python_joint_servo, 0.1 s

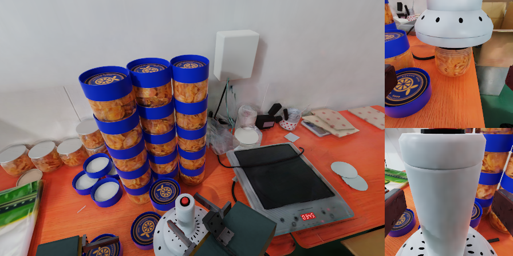R joints 145 -91 21 119 -19 -56 -146, 562 10 234, 68 72 -17, 73 -69 0, 67. L joints -97 -88 103 -142 -60 67 57, 508 171 113, 36 -91 -21, -93 -37 0, 86. Base. Camera 388 0 596, 77 0 -64, 0 -100 0
right.servo_j([2.536, -1.588, 0.371, 2.085, -0.334, -0.985, -2.542])
right.gripper.move(0.067)
left.servo_j([-1.687, -1.530, 1.790, -2.486, -1.045, 1.177, 0.988])
left.gripper.move(0.086)
base.move(0.000, 0.000, 0.000)

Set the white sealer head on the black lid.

right.servo_j([2.535, -1.589, 0.369, 2.088, -0.336, -0.986, -2.542])
right.gripper.move(0.086)
